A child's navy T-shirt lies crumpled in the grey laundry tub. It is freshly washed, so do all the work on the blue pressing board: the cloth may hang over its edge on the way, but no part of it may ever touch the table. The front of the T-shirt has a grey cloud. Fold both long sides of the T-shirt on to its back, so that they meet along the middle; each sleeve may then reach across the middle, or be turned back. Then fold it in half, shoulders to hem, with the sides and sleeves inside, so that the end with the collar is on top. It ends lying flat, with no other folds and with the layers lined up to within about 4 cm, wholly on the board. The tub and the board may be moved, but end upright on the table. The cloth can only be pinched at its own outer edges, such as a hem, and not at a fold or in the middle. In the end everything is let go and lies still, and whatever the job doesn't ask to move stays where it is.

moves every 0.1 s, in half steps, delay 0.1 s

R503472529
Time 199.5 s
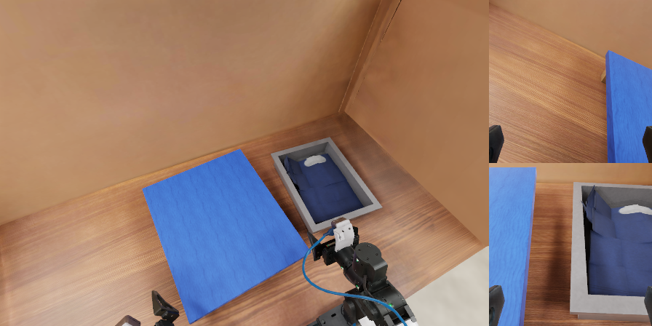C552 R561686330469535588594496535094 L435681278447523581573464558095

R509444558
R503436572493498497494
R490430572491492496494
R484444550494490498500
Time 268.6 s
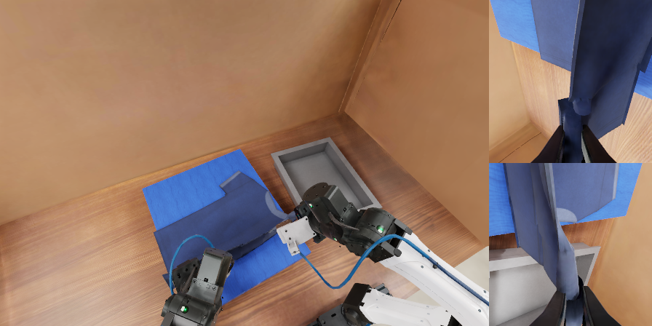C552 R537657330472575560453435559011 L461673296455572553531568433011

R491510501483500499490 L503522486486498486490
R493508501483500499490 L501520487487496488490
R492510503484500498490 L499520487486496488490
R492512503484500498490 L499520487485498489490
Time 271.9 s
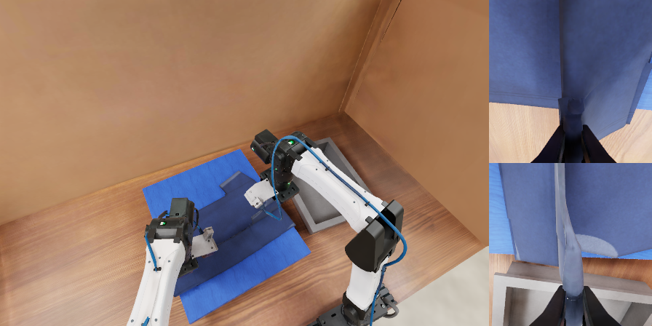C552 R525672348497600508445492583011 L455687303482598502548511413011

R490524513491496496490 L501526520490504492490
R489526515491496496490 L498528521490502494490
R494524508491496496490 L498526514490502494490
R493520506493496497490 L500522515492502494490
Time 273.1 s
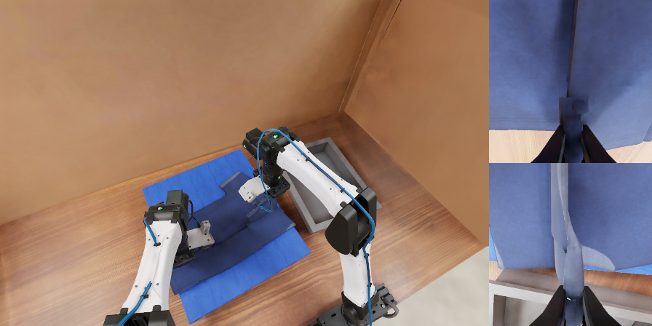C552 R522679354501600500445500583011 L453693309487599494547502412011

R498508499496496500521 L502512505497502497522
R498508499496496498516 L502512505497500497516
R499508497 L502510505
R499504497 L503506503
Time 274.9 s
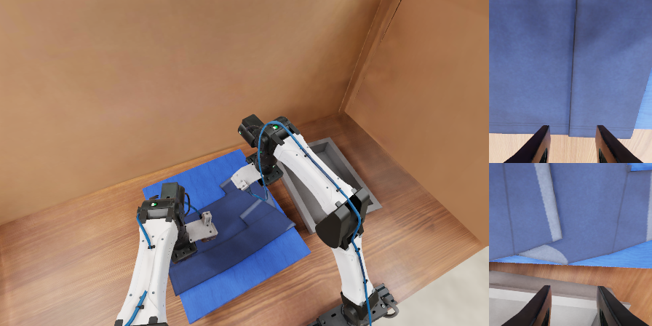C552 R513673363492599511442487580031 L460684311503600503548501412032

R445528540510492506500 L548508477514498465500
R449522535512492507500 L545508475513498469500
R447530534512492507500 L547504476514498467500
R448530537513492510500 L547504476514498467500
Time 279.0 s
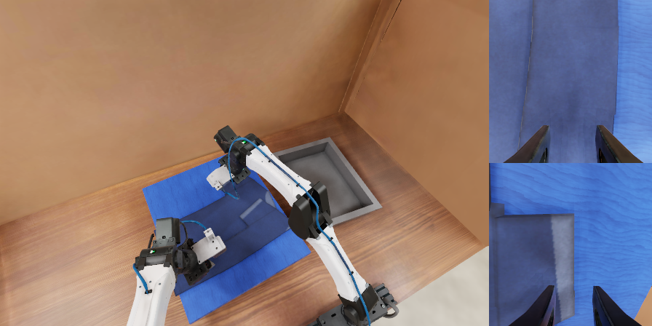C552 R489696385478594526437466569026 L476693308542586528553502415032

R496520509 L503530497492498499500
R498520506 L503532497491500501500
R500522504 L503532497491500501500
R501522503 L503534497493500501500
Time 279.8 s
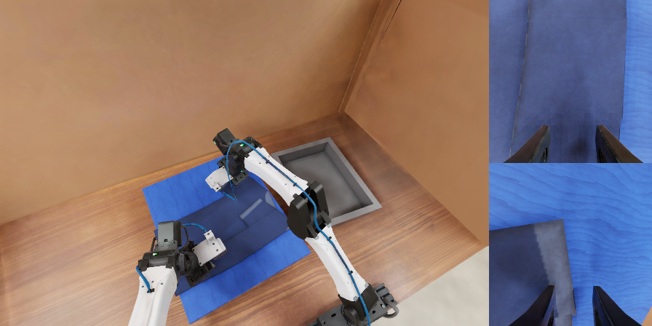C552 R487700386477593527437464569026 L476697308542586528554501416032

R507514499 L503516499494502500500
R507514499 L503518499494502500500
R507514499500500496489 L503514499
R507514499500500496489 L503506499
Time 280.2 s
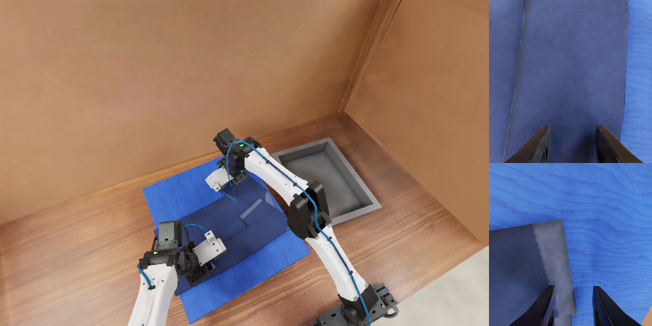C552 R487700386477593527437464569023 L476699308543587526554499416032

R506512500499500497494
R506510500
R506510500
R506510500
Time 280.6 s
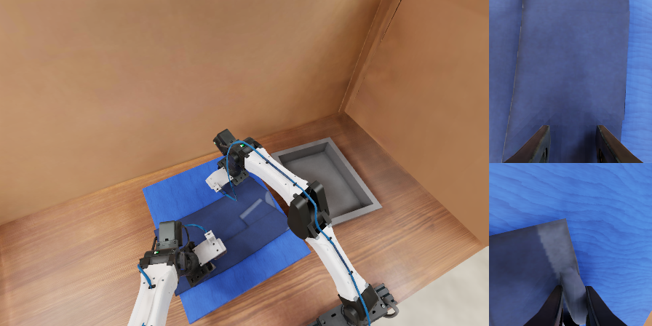C552 R487700386477593527436464568015 L476699308543587526554499416032

R506510500499502497484
R506510500499502497484
R505510498497502497488
R505510498497502497488
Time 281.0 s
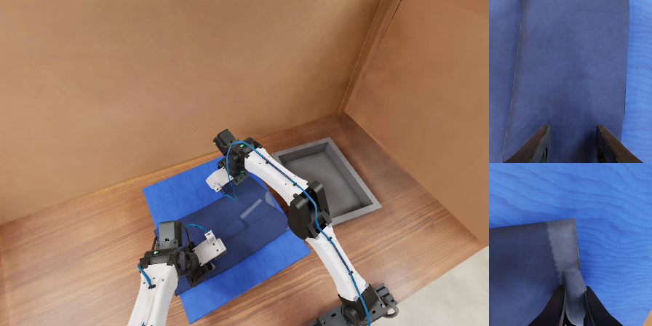C552 R487700386477593528436464568012 L476700308543587526554499416032

R505508498498502499488
R505508498
R505508498
R505508498
R503508497
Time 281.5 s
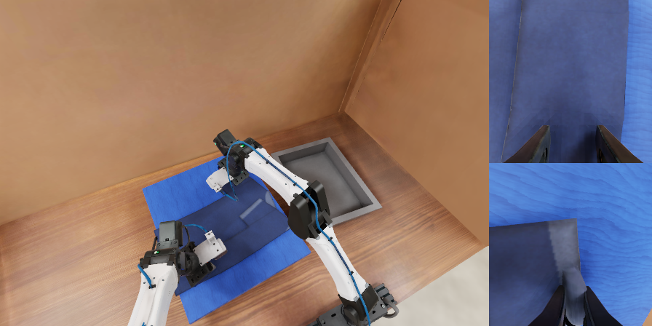C552 R487700386477593528436464568012 L476700308543587526554499416032

R503508497
R503508497
R503508497
R503508497
R503508497
R503508497
R503508497
R503508497
R503508497
R508470490502502496490
R514434482507502494490
R520398473513506495490
R517366470521506496490
R520340463533510505490
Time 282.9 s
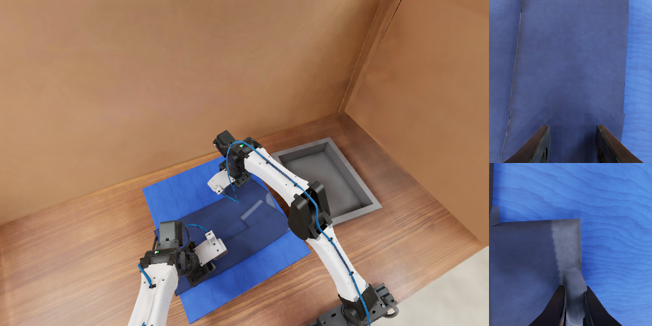C552 R491699382484595525434470569012 L477700308543587526554499416032

R512356477532508511490
R521354470533510514490
R529372460533512514490
R541380441534514512490
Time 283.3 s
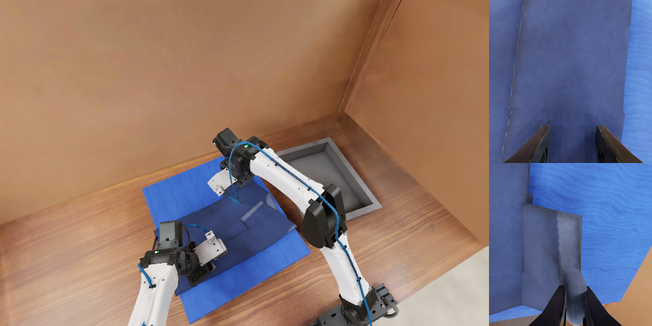C552 R493685376484592536436463567012 L477700308543587526554499416032

R543382433533516514490
R544388434534518516490
R535408456528516516490
R539426453524516514490
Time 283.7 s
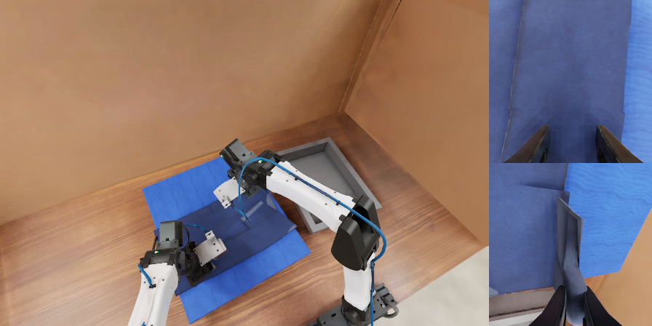C552 R500676365483587547440453565012 L477700308543587526554499416032

R541438448524516516490
R534440454522514515490
R534440454523514518490
R538450449524516521490
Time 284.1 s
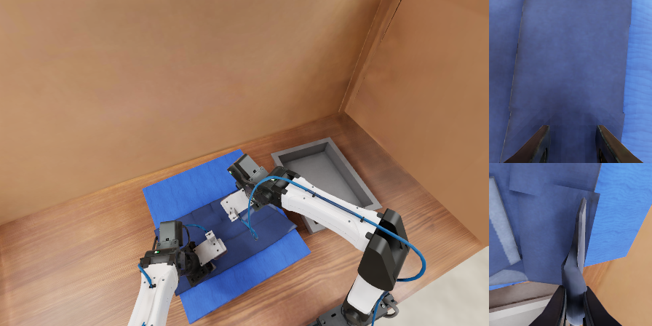C552 R505674356484583553444448564012 L477700308543587526554499416032

R536458454519514517490
R533464455518514518490
R536474454519516521490
R532478459517514518490
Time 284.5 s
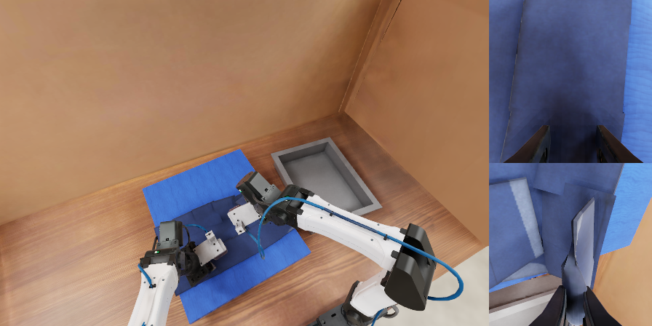C552 R511676347483579559448442563012 L477700308543587526554499416032

R531484461518514520490
R529496460519514523490
R527496466516512519490
R522498472514512519490
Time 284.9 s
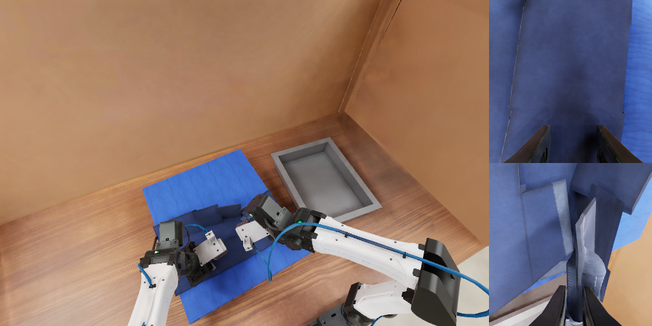C552 R516681339481575563453437562012 L477700308543587526554499416032

R517496481515512521490
R517500479513512521490
R511486489512510518490
R506480496512510518490
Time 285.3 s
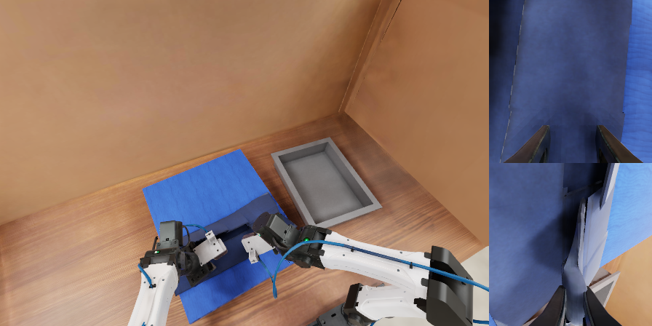C552 R520687334480573566457434561012 L477700308543587526554499416032

R503478499514508519490
R503480497512508518490
R503478497513508516490
R500476500512508518490
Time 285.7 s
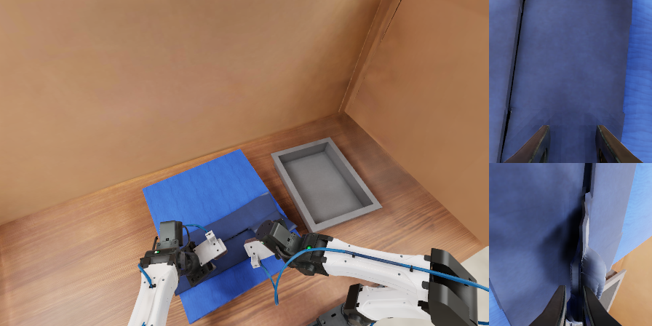C552 R521691333480571567460431561012 L477700308543587526554499416032

R500476500511506515490
R500478500509506515490
R498478499509506515490
R497472501509504515490
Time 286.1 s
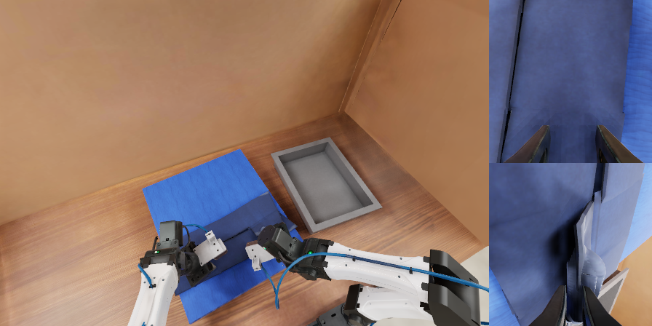C552 R522694331479569569462429560012 L477700308543587526554499416032

R497468503509504515490
R496466505508504512490
R494466504508504512523
R493466506508504512523
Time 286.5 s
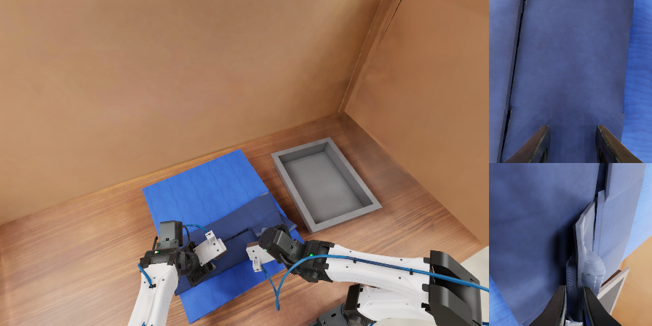C552 R523694331479569570463428559014 L477700308543587526554499416032

R493466506508504512517
R495468507506504511500
R494476504505502509500
R494482504504502506500
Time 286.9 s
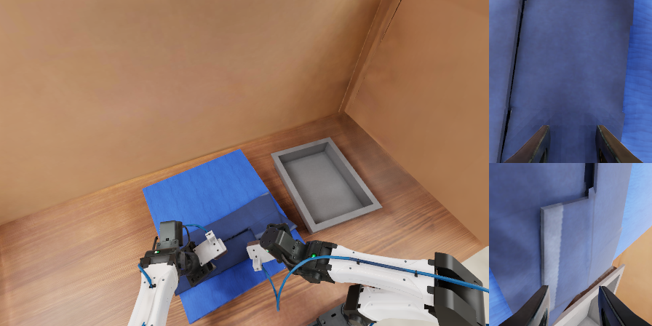C552 R523692331478566571466426558033 L477700308543587526554499416032

R494488504
R495490502
R495492502
R495492502
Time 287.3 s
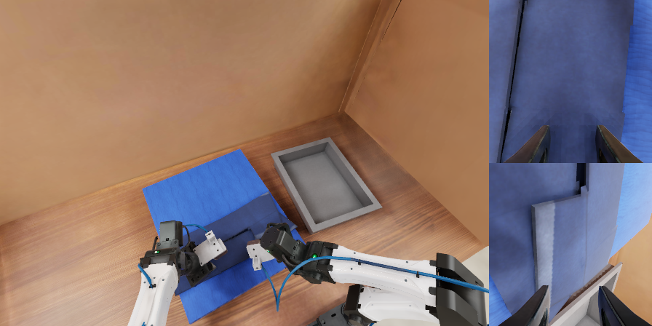C552 R522691331477565572467425558033 L477700308543587526554499416032

R495492502
R497494501
hold
hold
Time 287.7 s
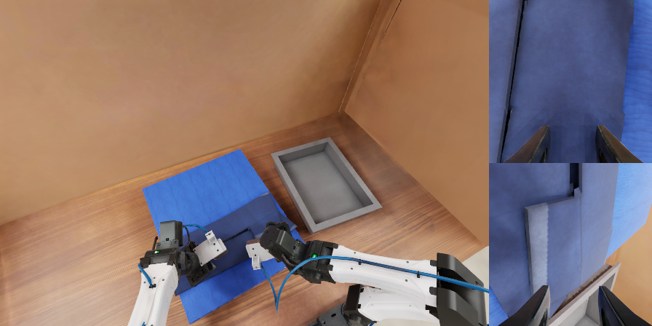C552 R522690332477565572468425557033 L477700308543587526554499416032

hold
R520476489500502500500 L497470501500496500500
R540452475500506500500 L496440500500492500500
R560444486501518503500 L509426515504480500500
R568448504502530505500 L524420536513470499500
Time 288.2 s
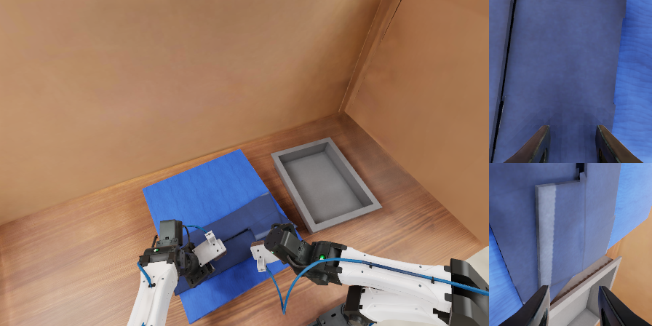C552 R527686329479566572467426558033 L476698306541589522555495417032

R562472512501532503500 L530424536517468496500
R570482520501536503500 L533426542518464494500
R578484526501538503500 L537428546516460493500
R579482528501536503500 L539430546516462493500
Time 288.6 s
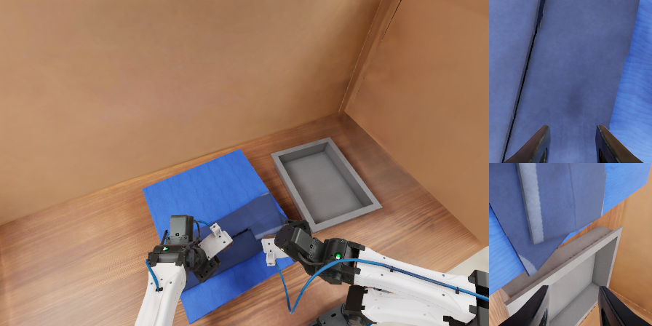C552 R537680330489566575477425562033 L481694309535589528565498424032

R579482528502536501500 L541428547516458493500
R584484526500536500500 L541430547516456493500
R581486524501534498500 L540430545516458492500
R581486524501534498500 L537432546515456491500
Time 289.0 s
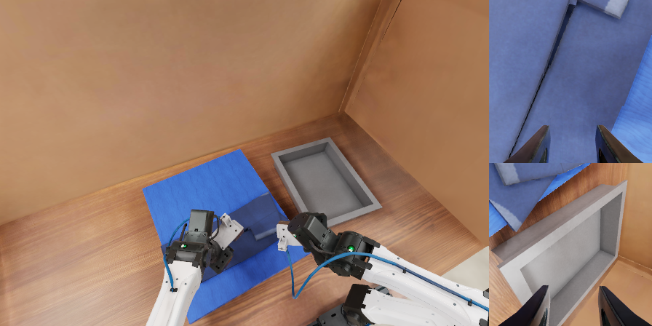C552 R550677334503565576491425565033 L488689315529589535577501436032

R583486523499534497500 L539436546515456491500
R582488523499532497500 L539440548512458492500
R582486523499530497500 L539448546510456491495
R582488521497530497500 L539450548510454491495
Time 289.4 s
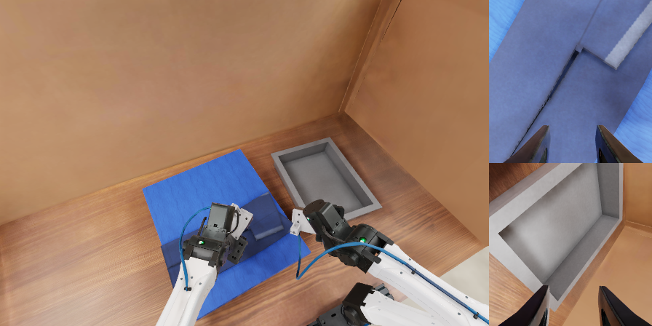C552 R563673339518564575505423564033 L495684321522588543587503451031

R573492517495526496500 L536450543512458492500
R571494516493524497500 L539456546512456492500
R575496518491524496500 L545462549511452494500
R557502513491518496500 L537468541509458493500
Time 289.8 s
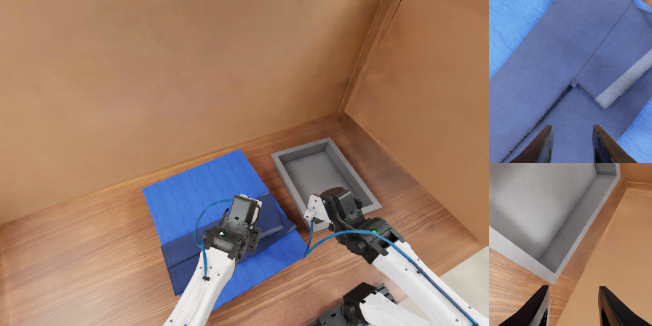C552 R577670342532563571518422560033 L503682327513586548594504467028

R553506513491516496500 L540478545510454491500
R559504514490518498500 L542484550512450492500
R547504513492514499500 L536480543512460492500
R547504513492514499500 L540488540512458492500
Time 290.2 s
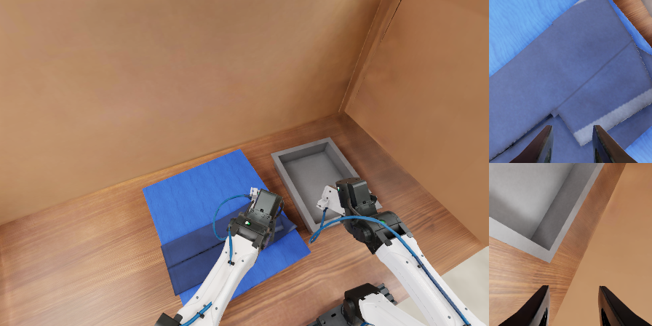C552 R587668344541563566525423558033 L510683333504586551599504484028

R555504514492516499500 L541486547512452492500
R547506513492514499500 L538480544515460491500
R545506512494512500500 L539488542513460490495
R542506513494512500500 L533484542512460492495
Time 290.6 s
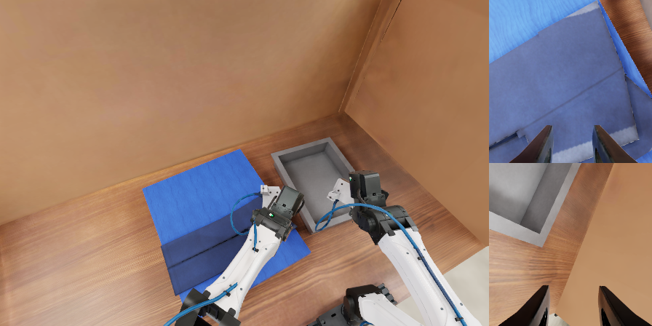C552 R596667346550563560533423555033 L519688338493585552600506504026

R545506512493514501500 L537482546515460491500
R529510510491508501500 L526480532515470491500
R525510508493506501500 L521478528513474490500
R523510507493504501500 L517474527512476492500
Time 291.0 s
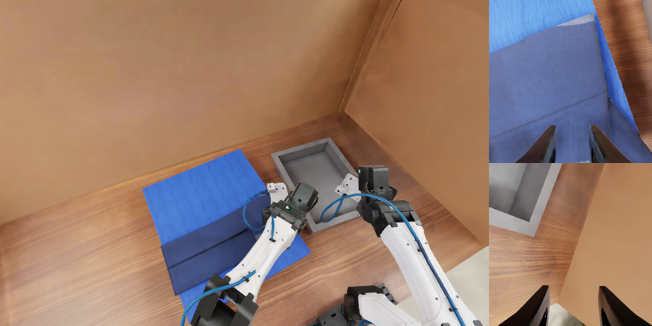C552 R603666347555563555537423552033 L524690343485584552598506520023

R525508508494506500500 L521474528512478492500
R520510508494504500500 L521480522509482493500
R519510508493504501500 L518480518509484493500
R519510506493504501500 L516478519510486491500
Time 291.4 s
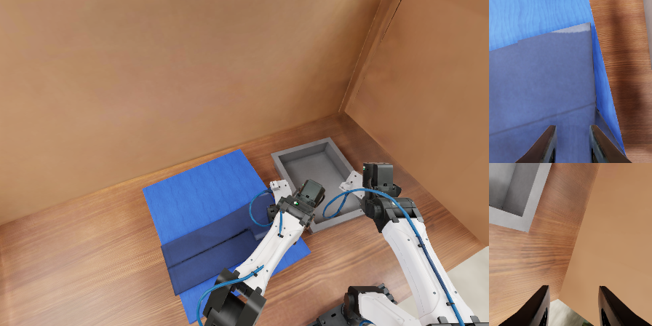C552 R606666347557563553539423550033 L527691346480584551596506528023

R517510507493502501500 L514478519510486491500
R515512506491502501500 L514478519509486493500
R512512507493502501500 L513480516509488495500
R508512506494500500500 L510478513509492493500
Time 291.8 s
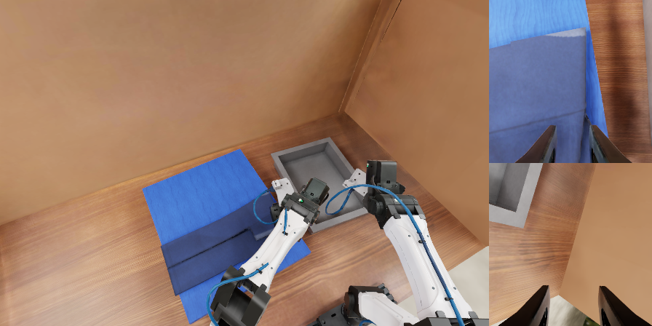C552 R609665348558563551541423549033 L529692348478583551594505534023

R506514502494498500500 L505476509507494492500
R506514502494498500500 L501472507507496494500
R504514500491498501500 L501472507507496494500
R504516500491498501500 L501474507507496494500
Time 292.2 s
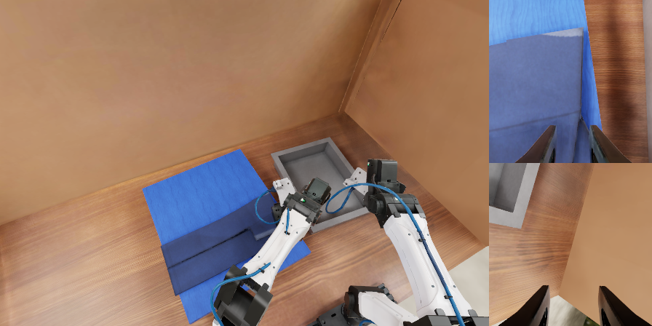C552 R609665348559563550542423548033 L530692348477583551593504536023

R502514501493498501500 L502480505506498496500
R500510500 L500484504
R498506499 L501486503
R498506499 L501486503
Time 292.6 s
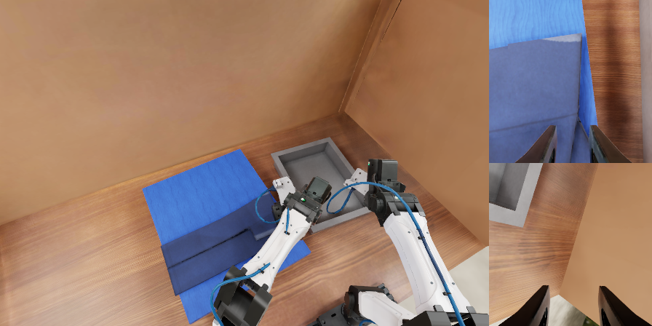C552 R610666349558565549541424550033 L530691349477582552593502537023

L499490502
L499490502
L499490502
L499490502
L499490502
L499490502
L500490500
L500490500
L500492500
L500492500
L498492499
L498494499
